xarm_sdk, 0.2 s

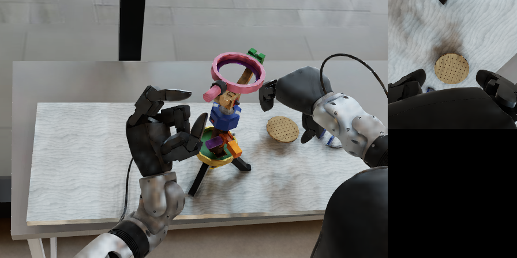R 415 -106 98, -3 1 -100, 78 62 -1, 77, tips -27 52 126, -26 140 118, -53 60 56. L 301 93 272, 13 -68 72, 66 61 45, 28, tips 2 64 128, 2 99 131, 42 40 58. Camera -135 202 780, 61 -16 -78, -8 -99 14
right.set_servo_cartesian([415.0, -105.8, 98.2, -179.2, -1.6, 128.5])
right.set_gripper_position(686)
right.move_thumb(-26.6, 52.2, 125.7)
right.move_index(-25.5, 140.3, 117.7)
right.move_middle(-53.4, 59.9, 56.5)
left.set_servo_cartesian([301.2, 93.1, 272.1, 31.8, 31.5, -29.4])
left.set_gripper_position(250)
left.move_thumb(2.4, 64.0, 127.6)
left.move_index(2.0, 99.0, 130.9)
left.move_middle(42.3, 40.4, 58.4)

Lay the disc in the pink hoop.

right.set_servo_cartesian([414.0, -106.1, 82.6, -180.1, -0.3, 127.9])
right.set_gripper_position(736)
right.move_thumb(-26.4, 52.8, 125.7)
right.move_index(-25.4, 139.7, 117.7)
right.move_middle(-53.3, 59.9, 56.4)
left.set_servo_cartesian([301.2, 93.1, 272.1, 31.9, 31.5, -29.2])
left.set_gripper_position(301)
left.move_thumb(2.3, 64.7, 127.5)
left.move_index(1.8, 98.3, 130.7)
